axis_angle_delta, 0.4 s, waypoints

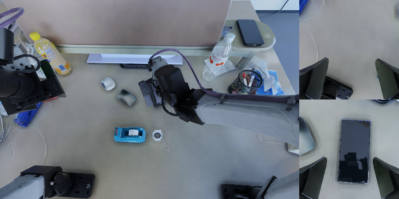R 355 15 59, 70 43 -57, 53 -85 1, 86. L 233 344 185, 44 26 -86, 50 -87 -1, 87. Camera 55 5 554, 46 6 -89, 6 -100 -3

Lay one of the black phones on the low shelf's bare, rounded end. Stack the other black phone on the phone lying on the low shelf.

right position: 2.1 0.4 -2.6; rotation: -0.06 0.09 -0.99 3.6; gripper: 8.7
left position: 0.0 0.0 0.0
